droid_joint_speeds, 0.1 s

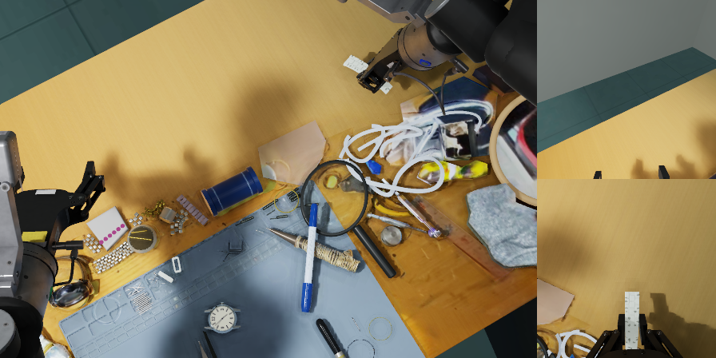R joints 74 30 -99 -54 68 45 20, 581 -175 49, 25 22 -94, 65 -76 0, 15. L joints 9 17 2 -126 -23 60 7, 463 220 179, 80 -12 -59, -14 -99 0, 70. Camera 158 39 997, 30 -6 -95, -18 -98 0

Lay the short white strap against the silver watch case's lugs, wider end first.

[0.19, 0.20, -0.16, -0.60, -0.25, -0.04, 0.22, 1.00, 0.00, 0.00, 0.00, 0.00, 0.00, 0.00, 0.00, 0.00]
